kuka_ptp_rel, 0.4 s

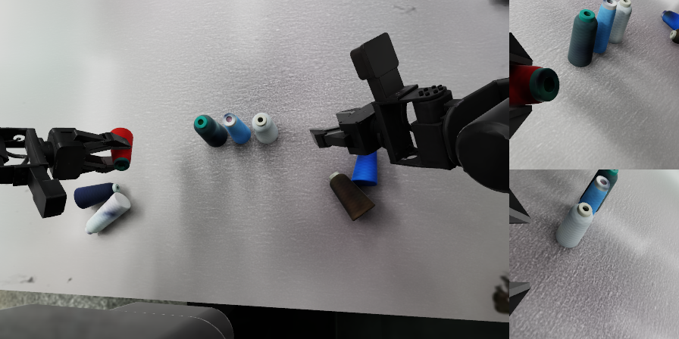R joints 138 -93 -108 -125 -87 30 5, 317 -234 128, 26 57 -78, 56 -74 -37, 58. L joints 22 70 -8 -129 -24 -11 -47, 279 180 130, 18 -55 -81, -67 54 -51, 39. Camera 150 -199 698, 16 17 -97, 1 -98 -17

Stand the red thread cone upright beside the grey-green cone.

R: PTP_REL {A1 -3.40, A2 -1.80, A3 -2.62, A4 2.63, A5 -14.46, A6 13.07, A7 -12.91}
R: GRIP(59.7)
L: PTP_REL {A1 0.53, A2 -6.12, A3 0.01, A4 3.06, A5 9.37, A6 3.45, A7 1.56}
L: GRIP(0.0)
